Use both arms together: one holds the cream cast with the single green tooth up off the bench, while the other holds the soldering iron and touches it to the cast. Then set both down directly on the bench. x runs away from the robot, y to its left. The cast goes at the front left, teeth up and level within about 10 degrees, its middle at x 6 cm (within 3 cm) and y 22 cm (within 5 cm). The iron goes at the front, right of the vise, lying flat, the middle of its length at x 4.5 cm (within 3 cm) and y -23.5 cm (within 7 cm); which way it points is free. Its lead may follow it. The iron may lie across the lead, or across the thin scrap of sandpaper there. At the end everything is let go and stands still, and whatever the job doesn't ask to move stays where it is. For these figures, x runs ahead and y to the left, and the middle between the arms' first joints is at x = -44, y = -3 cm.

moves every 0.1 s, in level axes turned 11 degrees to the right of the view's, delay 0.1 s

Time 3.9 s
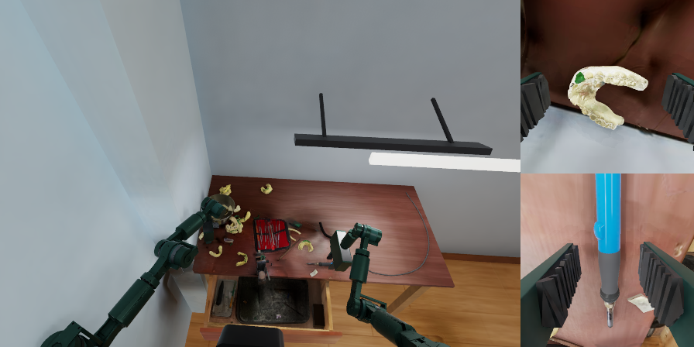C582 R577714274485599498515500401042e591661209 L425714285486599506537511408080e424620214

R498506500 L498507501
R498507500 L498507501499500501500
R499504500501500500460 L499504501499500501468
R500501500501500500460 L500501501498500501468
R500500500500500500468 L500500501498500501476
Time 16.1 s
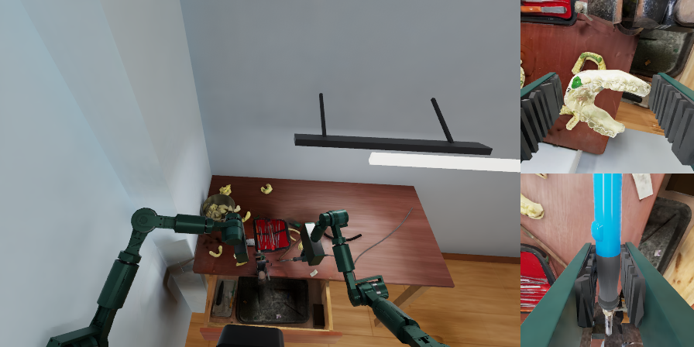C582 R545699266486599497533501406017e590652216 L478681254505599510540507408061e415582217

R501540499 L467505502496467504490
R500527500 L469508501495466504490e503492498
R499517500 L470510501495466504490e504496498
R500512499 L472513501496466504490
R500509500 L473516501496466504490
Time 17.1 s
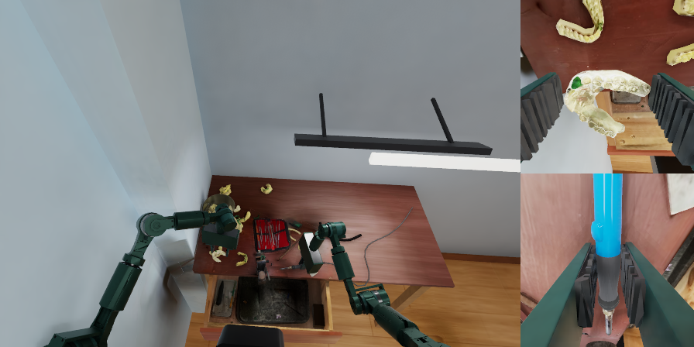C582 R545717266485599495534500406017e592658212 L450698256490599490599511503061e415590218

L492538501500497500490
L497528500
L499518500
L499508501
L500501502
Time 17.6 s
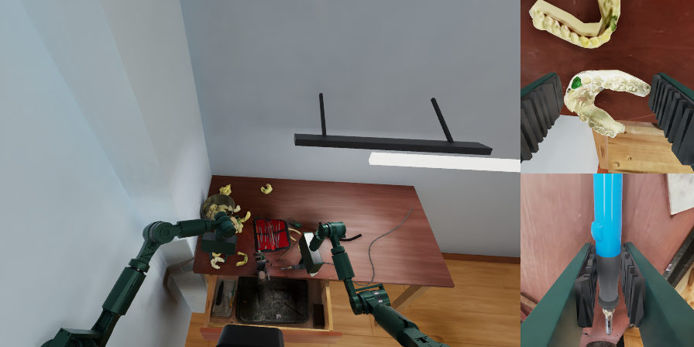C582 R545717266485599495534500406017e592658212 L447712255490599487599512510061e416602219

L500499502
L500499502
hold
hold
hold
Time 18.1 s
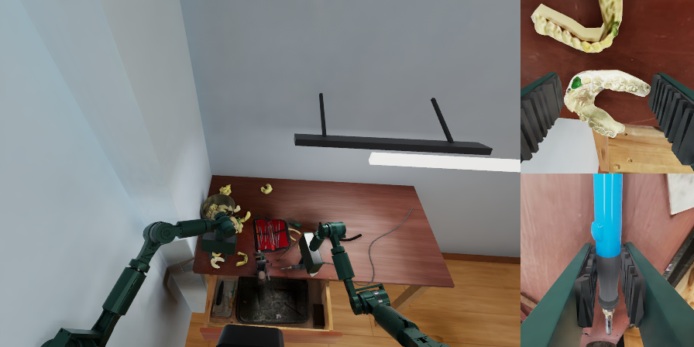C582 R545717266485599495534500406017e592658212 L447713256489599488599512510061e417602219

hold
hold
hold
L500504500
L499509500
L499509500
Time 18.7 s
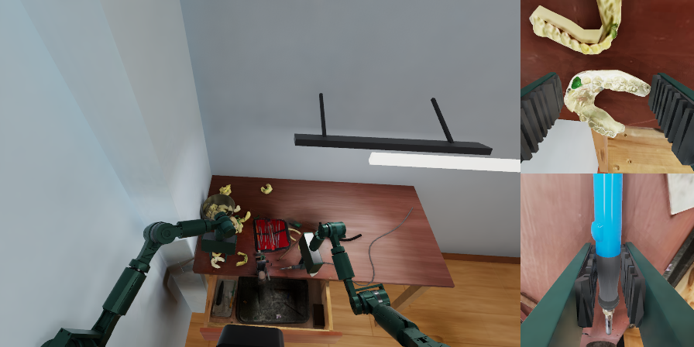C582 R545717266485599495534500406017e592658212 L447713256490599488599511510061e417602219

L499508500
L500505500
hold
hold
hold
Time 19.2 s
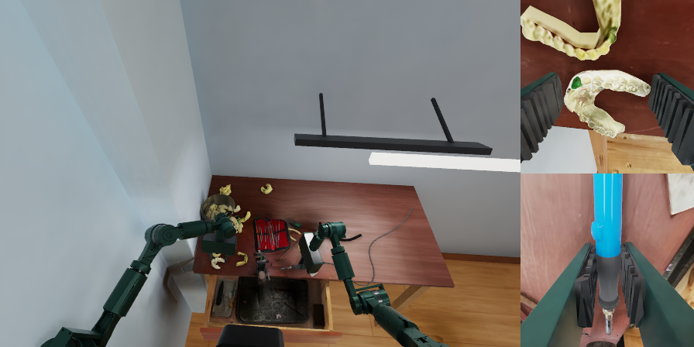C582 R545717266485599495534500406017e592658212 L447715256490599488599511510061e418604218

hold
R500500500501499500524 L500500501500500500520
R500500500500499500524 L500500501500500500520
R500500500500500500519 L500500500500499500514
R500500500500500500508
L502501501
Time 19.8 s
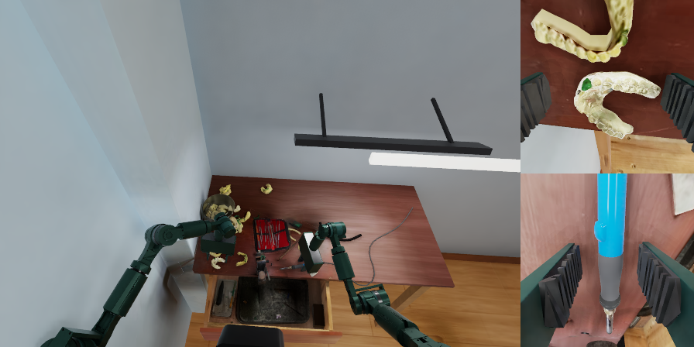C582 R545717266484599496534501406040e592658212 L446715256488599488599513509079e418604218

L502501501
hold
R501493500 L502494502
R502485500 L503486503
R504473502500500500505 L503474504
R506465503500501500505 L504465505
R505464503501501500513 L504463506
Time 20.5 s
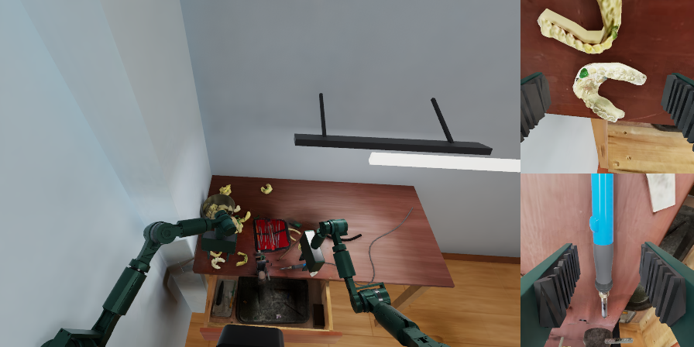C582 R547709265485599494535500406044e593656214 L447709257489599488599512510079e417600219

R505466503501500500511 L504465505
R504474502500500501505 L502474503
R502482502 L502482502
R501491501 L501491501
R500497501 L500497501
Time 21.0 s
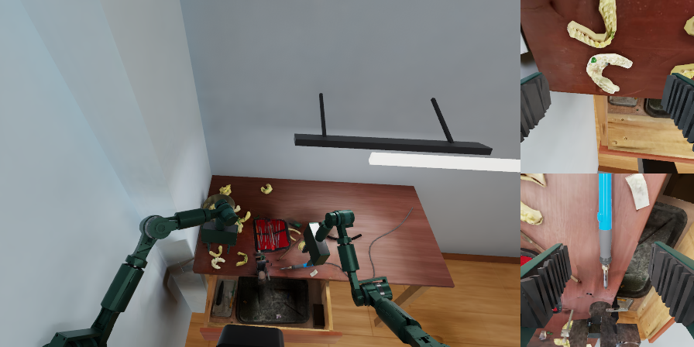C582 R548696266485599495535500406056e593652217 L449696259490599488599512511079e417592218

hold
hold
hold
hold
hold
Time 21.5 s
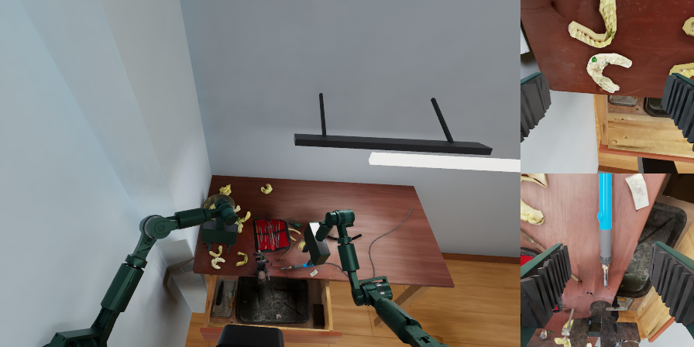C582 R549696266485599495535500406056e593652218 L449695259489599488599512511079e417591218

hold
hold
hold
hold
hold
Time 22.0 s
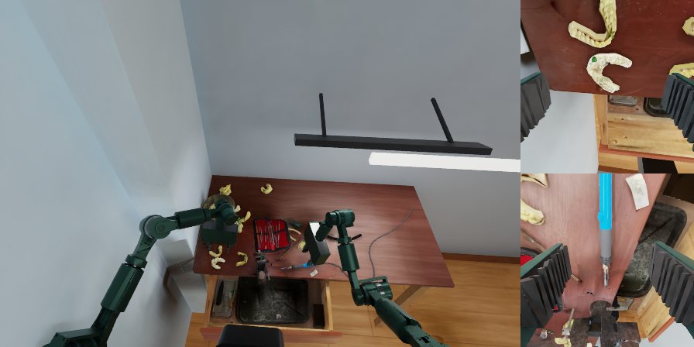C582 R549696266485599495534500406056e593652218 L449695259489599488599512511079e417591218

hold
hold
hold
hold
hold
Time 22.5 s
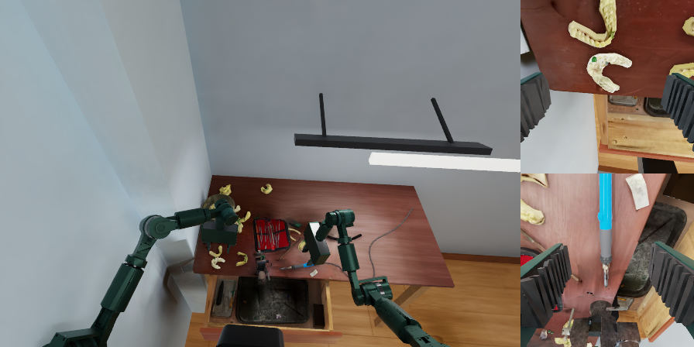C582 R549696266485599495534500406056e593652218 L449695259489599488599512511079e417591218

done
